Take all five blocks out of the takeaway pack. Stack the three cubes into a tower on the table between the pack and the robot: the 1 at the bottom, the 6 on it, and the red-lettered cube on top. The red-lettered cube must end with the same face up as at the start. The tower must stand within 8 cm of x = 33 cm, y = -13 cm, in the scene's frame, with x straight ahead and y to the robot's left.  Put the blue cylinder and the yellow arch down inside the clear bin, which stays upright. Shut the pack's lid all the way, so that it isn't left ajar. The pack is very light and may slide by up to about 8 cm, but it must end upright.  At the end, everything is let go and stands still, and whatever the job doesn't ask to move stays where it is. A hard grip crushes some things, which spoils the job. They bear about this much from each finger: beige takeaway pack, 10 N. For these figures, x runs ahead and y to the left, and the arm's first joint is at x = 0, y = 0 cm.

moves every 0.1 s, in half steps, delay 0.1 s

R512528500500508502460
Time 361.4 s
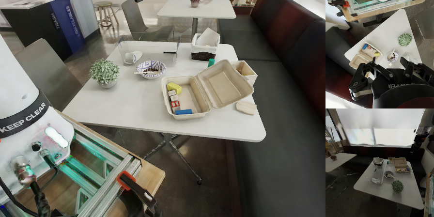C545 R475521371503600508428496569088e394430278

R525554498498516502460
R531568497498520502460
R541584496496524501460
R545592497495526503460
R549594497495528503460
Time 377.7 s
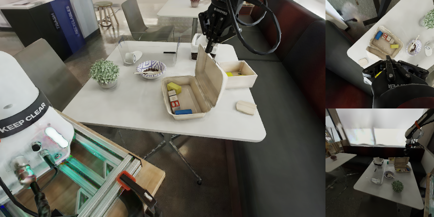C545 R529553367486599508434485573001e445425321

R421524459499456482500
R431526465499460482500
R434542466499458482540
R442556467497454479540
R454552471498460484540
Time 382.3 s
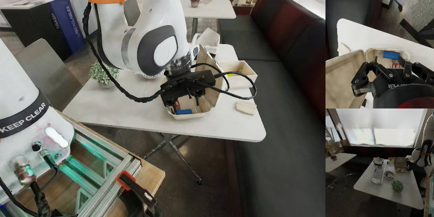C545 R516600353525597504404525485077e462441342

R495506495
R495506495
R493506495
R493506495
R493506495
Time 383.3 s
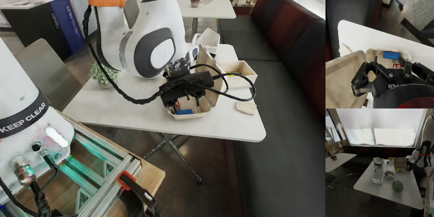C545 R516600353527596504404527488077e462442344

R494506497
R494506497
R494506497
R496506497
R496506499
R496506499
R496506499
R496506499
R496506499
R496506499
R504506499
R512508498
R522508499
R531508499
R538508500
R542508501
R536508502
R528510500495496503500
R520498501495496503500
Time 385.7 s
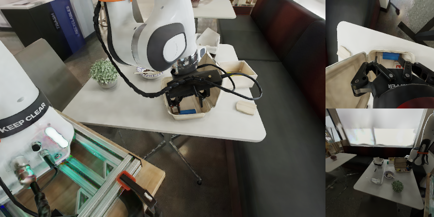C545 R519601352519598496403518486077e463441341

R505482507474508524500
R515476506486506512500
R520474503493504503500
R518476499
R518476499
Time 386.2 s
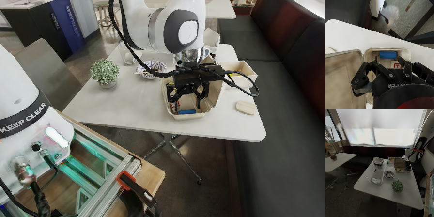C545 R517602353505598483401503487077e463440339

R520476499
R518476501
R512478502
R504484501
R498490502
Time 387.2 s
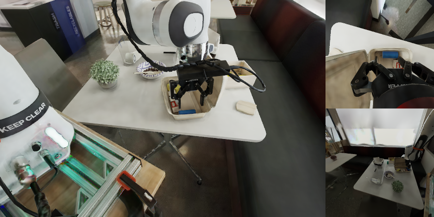C545 R519599353506598482401504488077e462438337

hold
hold
hold
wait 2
R496504497502496498500
R491508493502494498500
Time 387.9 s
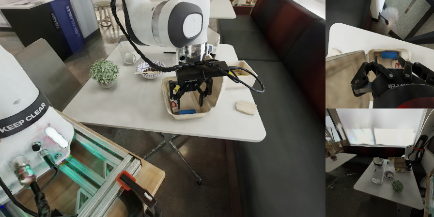C545 R519599353505598482401503488077e462438337

R491514491502494498500
R496518489
R501516492
R505520495501498496500
R507524497
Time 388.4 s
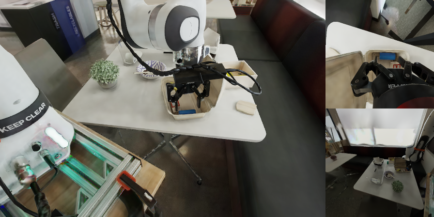C545 R517600352506598482401504486077e462439337

R509530497501498494500
R508536499
R508534499
R506528501
R508522501
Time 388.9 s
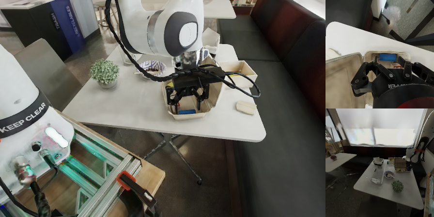C545 R517602351508598483401505486077e463440338

R510518502
R512516502
R512516502
R510514502
R510512504
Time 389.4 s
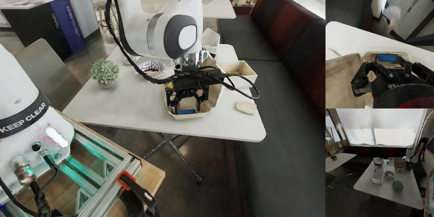C545 R517604351508598483401506485077e464441339

R510508504
R508504503
R504500501
hold
hold
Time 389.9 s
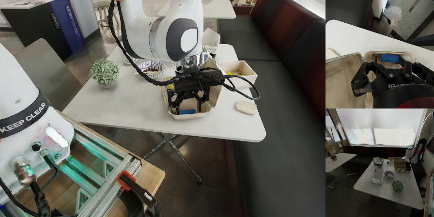C545 R518605351509598483401506485077e465442341

hold
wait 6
R498498500502502500460
R498498500502502500460
R498498500502500500460
R498498500502500500460
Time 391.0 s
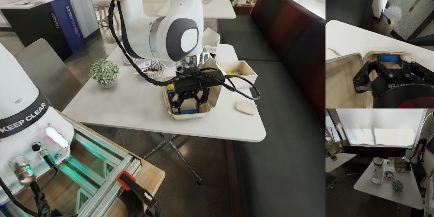C545 R518605351509598483401507485062e465442341

R498498500502500500460
R496498499502500500460
R496498499502500500460
R496498499
R496498499
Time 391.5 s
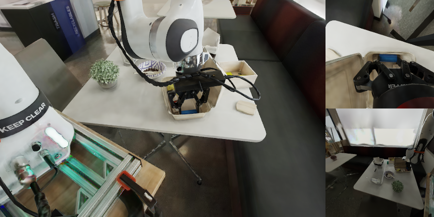C545 R518605351509598484401507486060e465442340

R496498501
hold
R496460501
R494420499
R489400504
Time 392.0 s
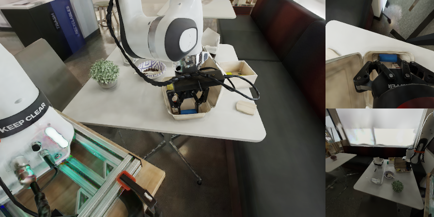C545 R518604352509598484401507486060e463441339

R484392510
R473406532
R466424551
R463442567
R462452575
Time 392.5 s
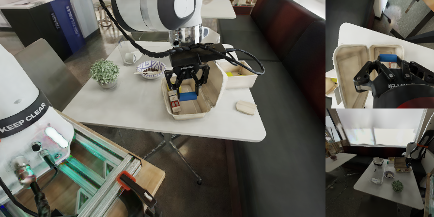C545 R516587357510598486401508485060e452431332

R463458581
R467460582496504501490
R473460585494504501490
R477460585494504501490
R480460588496504501490
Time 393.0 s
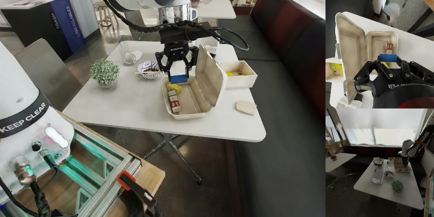C545 R508579372510598486402507483060e445428332

R480462590496506501490
R478462590496506501490
R478464592496506501490
R475468593496506501490
R475470595496506501490
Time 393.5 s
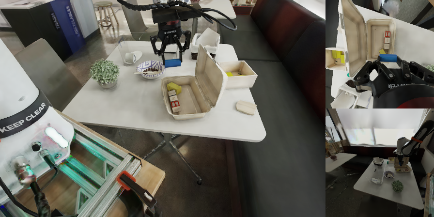C545 R504572388510599486402507484060e441427334

R475474595496506501490
R475484599498512502490
R474492601500518502490
R474500603501520504490
R476508606501520504490
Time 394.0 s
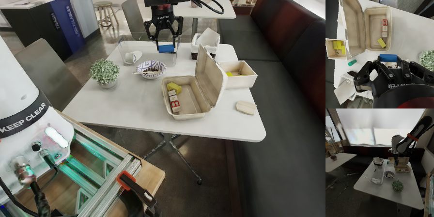C545 R498566404509599487401508488060e439427337

R475514607501522506490
R475516607501522506490
R473518609501522506490
R473518609501520504490
R473518609501520504490
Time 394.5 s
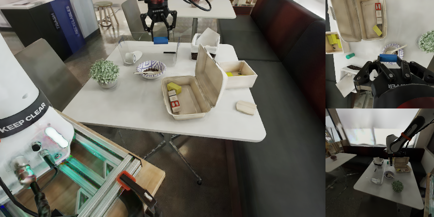C545 R493565421507599491400506499060e440430343

R471518609499520506490
R471518611499522506490
R471518611501520506490
R471520611501520504490
R471520611501520504490
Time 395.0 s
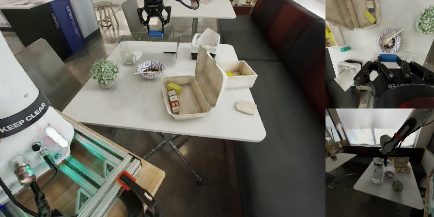C545 R487564439504600495401505510060e442435351

R469520609499522506490
R469522611501522506490
R469526611501522506490
R469528611501522506490
R470548601499520504490
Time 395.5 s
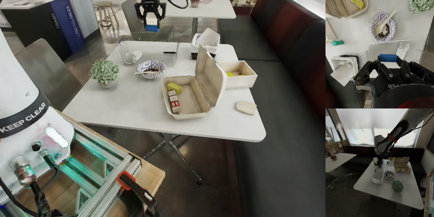C545 R482564457502600500402502521060e443441359

R473566593499518504490
R479594570497512504490
R488612549495508503490
R494622538496506501490
R499624530498506500490
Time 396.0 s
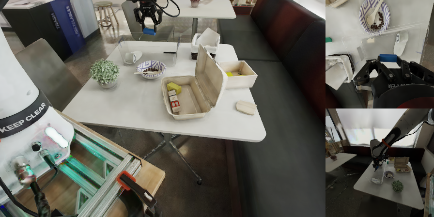C545 R478573467500600501404499527060e445450367

R500622526
R501614522
R501592520
R503580519
R503570519
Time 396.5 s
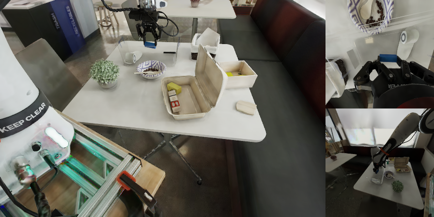C545 R477591468498600501404498528060e448460373

R503564517
R502558516
R502554514497502495490
R502550514497502495490
R502548514497502495490
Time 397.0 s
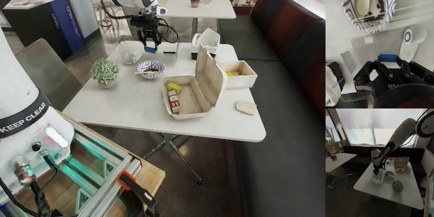C545 R477597469497600501404497529060e449464376

R502548512497502493490
R502548512497502493490
R502546512497502493490
R502540512497500493490
R502534512497500493490
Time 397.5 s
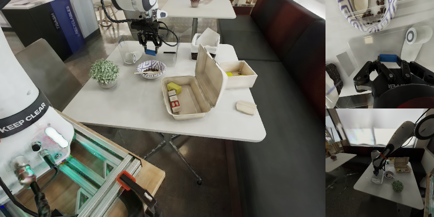C545 R477601469497600501404497529060e449467377

R502530510497500493490
R502528510497500493490
R503528509497500493490
R501526508
R501520506
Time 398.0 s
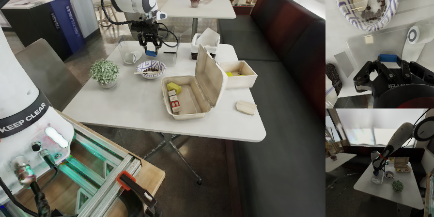C545 R477603470499600500404499529060e448468378

R501510504
R504502503
hold
R503500496
R501500494
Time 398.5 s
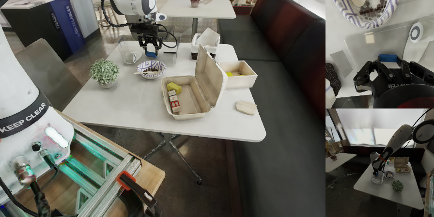C545 R477605471501600500404501529060e447471379

R499500494
R499500494
R499500494
R499500496
R499500496
R499500496
R499500496500500502516
R499500496500500502516
R499500496500500502516
R497500495500500502510
R494496499
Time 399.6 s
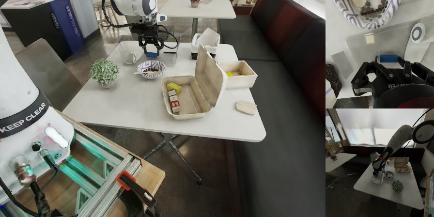C545 R478606471501600499404501529076e448471379

R491494503
R493492503
R496492501
R500494500
R500494500
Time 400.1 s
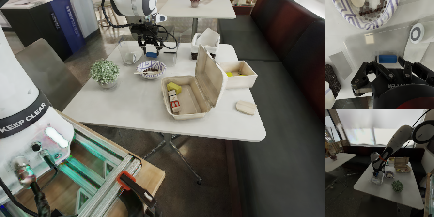C545 R477606471500600499404500529076e448471379

R502494500
R500494500
R500456500500508500500
R498418498500514500500
R497380495500522500500
R494356489498528502500
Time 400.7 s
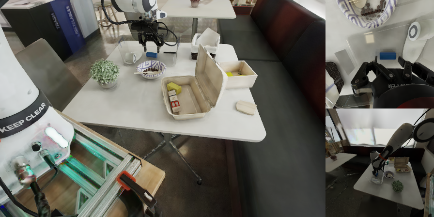C545 R478600472501600501405500532076e447468378

R493348483498532502500
R492348476498534502500
R496380461498536502500
R502412448496540501500
R508452434496548501462
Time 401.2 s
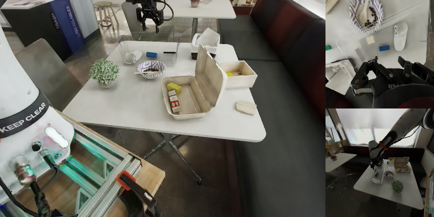C545 R479573472500600501412500548076e444453370

R513478429496554501462
R517496420498558502465
R519502416500560500475
R521502416500560498485
R521500416502562498494
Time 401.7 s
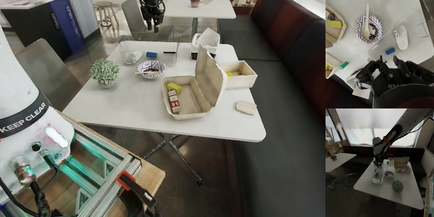C545 R483568459499600499431500573041e442445363

R519498418502562498500
R519496418504562499500
R520496420504562499500
R520496420504562499500
R520498422505562497500
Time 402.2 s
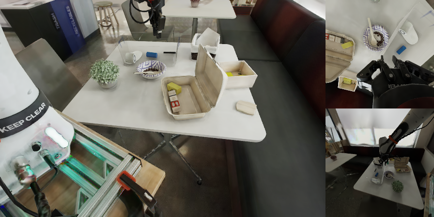C545 R489569443499600498462501592038e441439357

R520498424505562497500
R519502430505562497500
R518502434504560499500
R518506436502558498500
R520510436502558498500
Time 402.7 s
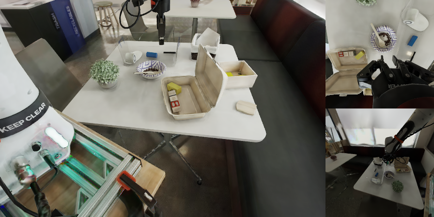C545 R494570428499600498497502600038e440434351

R523518431502556498500
R525524427502552498500
R524522435503544496500
R526526435503546496500
R526530435502548498500
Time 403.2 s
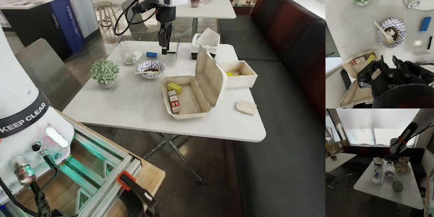C545 R499575413498600497527503596038e440433348

R529536432502550498500
R533540428502552498500
R529528454503538496500
R529532456501540496500
R530536460501544496500
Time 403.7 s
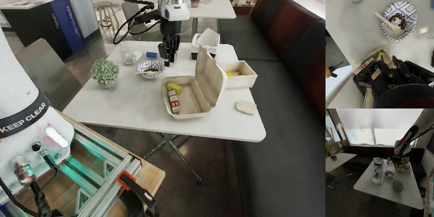C545 R502581399497600497551504586038e442433346

R527532472500536498500
R528540474501528496500
R530540478501522496500
R529542480501518496500
R526538486501514496500
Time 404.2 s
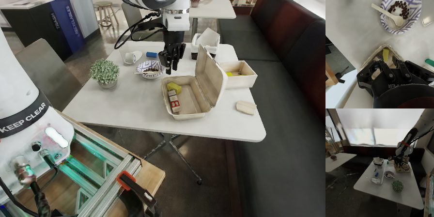C545 R504586392496600497565505576038e444434347

R524536492501510496500
R520532499501506496500
R518530503503504496500
R517530505
R520530503
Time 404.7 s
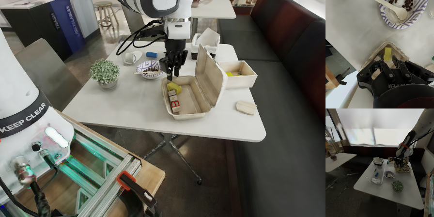C545 R506590389496600497568505573038e446436349

R520530501
R520524503
R519520505
R519514509
R517512511
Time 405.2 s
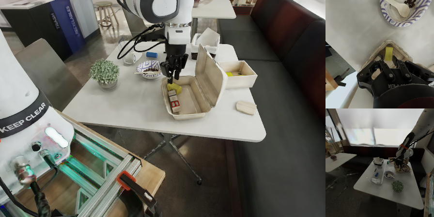C545 R506593387496600497568505573038e448437350

R517510511
R517510511
R517510509
R513508508
R511506508
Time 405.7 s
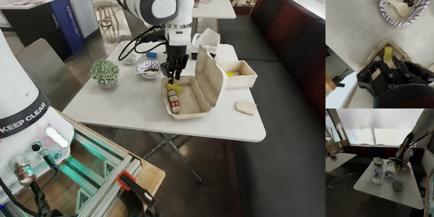C545 R507594388497600498569504573038e448438351

R507502505
R504500503
hold
hold
hold
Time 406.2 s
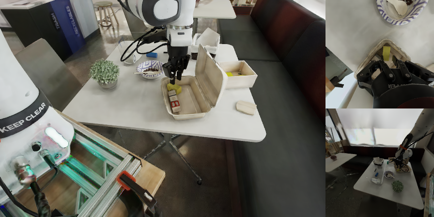C545 R509595389497600498569503573038e449439352

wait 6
R498510500500504500500
R498522500500506500500
R498532498500506498500
R502538498
R502538498501502496500
R504534499
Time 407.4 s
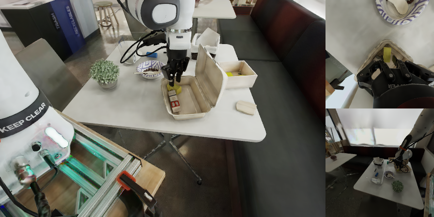C545 R508598389497600499571503571038e450440353

R504530499503500496500
R506526501
R506526501503500494500
R506520501
R504516501
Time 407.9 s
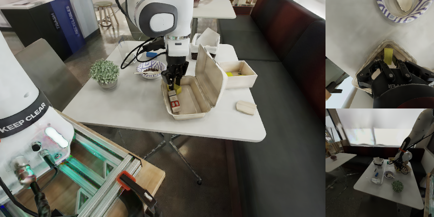C545 R508602388498600500571501571038e453443355

R504510501
R504508501
R504506501
R504506501
R502506498
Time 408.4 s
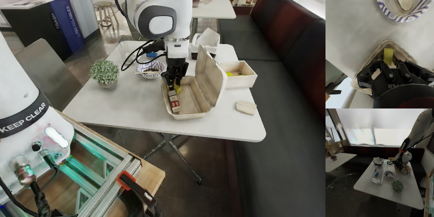C545 R508603388499600500571500571038e453444355

R502504498
hold
hold
hold
hold
R500498502500500500462
